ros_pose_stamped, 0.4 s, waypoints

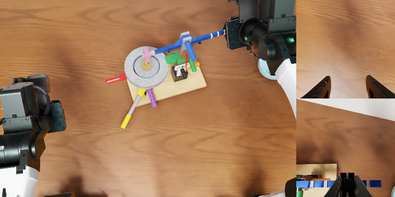R 457 -171 265, 67 20 -71, 29 -96 1, 12. L 252 283 201, 57 8 -82, 14 -99 0, 37. Camera 35 35 898, 33 1 -94, 1 -100 0
right_pose: {position: {x: 0.4574, y: -0.1711, z: 0.2654}, orientation: {x: -0.915, y: -0.137, z: -0.375, w: 0.053}}
right_gripper: {position: 0.0122}
left_pose: {position: {x: 0.2515, y: 0.2832, z: 0.2011}, orientation: {x: -0.952, y: -0.069, z: -0.299, w: 0.020}}
left_gripper: {position: 0.0369}

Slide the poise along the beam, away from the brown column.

right_pose: {position: {x: 0.4598, y: -0.1760, z: 0.2694}, orientation: {x: -0.913, y: -0.141, z: -0.380, w: 0.051}}
right_gripper: {position: 0.0000}
left_pose: {position: {x: 0.2518, y: 0.2831, z: 0.2007}, orientation: {x: -0.952, y: -0.066, z: -0.299, w: 0.022}}
left_gripper: {position: 0.0358}
